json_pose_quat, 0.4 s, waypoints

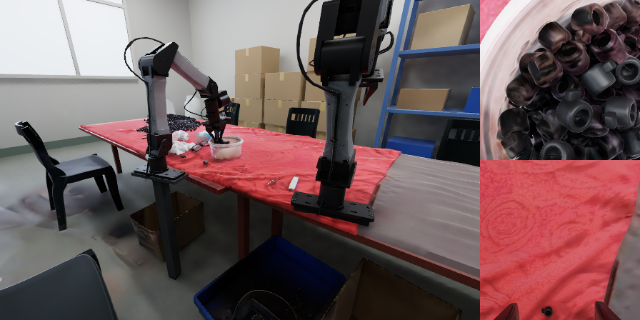R 245 -340 279, 44 -1 -90, 0 -100 1, 37. L 322 227 81, 21 -1 -98, -13 -99 -2, 24. Camera -543 -280 331, 86 38 -34, 41 -91 -1
{"right": {"position": [0.245, -0.340, 0.279], "rotation": [0.006, 0.975, 0.000, 0.224], "gripper": 0.037}, "left": {"position": [0.322, 0.227, 0.081], "rotation": [0.000, -0.992, 0.068, -0.108], "gripper": 0.024}}

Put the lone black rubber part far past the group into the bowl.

{"right": {"position": [0.213, -0.329, 0.238], "rotation": [0.006, 0.976, -0.009, 0.220]}, "left": {"position": [0.302, 0.241, 0.127], "rotation": [-0.001, -0.989, 0.043, -0.138], "gripper": 0.025}}
